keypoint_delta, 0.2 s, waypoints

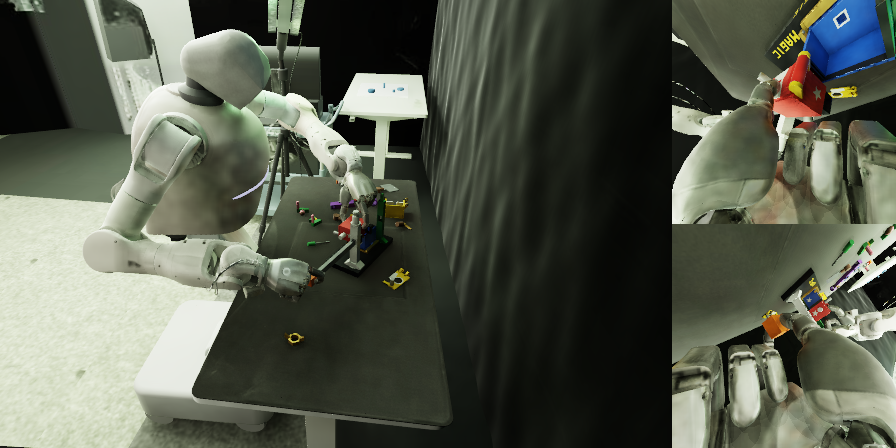R -67 701 830, 38 76 53, -82 1 58, 18, tips -49 -82 193, -47 -107 193, -28 -80 96, -7 -84 89, 10 -90 78. L 60 686 1094, -9 93 -36, 83 -13 -55, 59, tips -50 60 198, -49 132 198, -25 77 97, -6 79 93, 13 85 83. Camera 816, 0 53 85, 100 0 0

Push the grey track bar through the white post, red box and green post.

R502500502486500511515500491t500500500 L500500500465506523535495477l500500500
